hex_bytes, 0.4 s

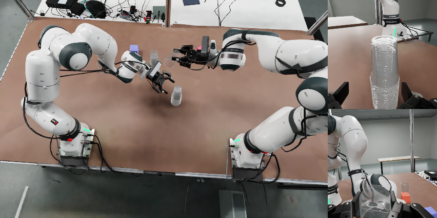R 64 760 639, -99 6 16, 17 6 98, 54. L 59 1006 575, 82 34 -45, -50 4 -87, 90. Camera 1124, 1 92 39, 100 -1 0

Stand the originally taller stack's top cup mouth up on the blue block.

80080080080A7F8D5B66D9C478F6578577FF8AF000
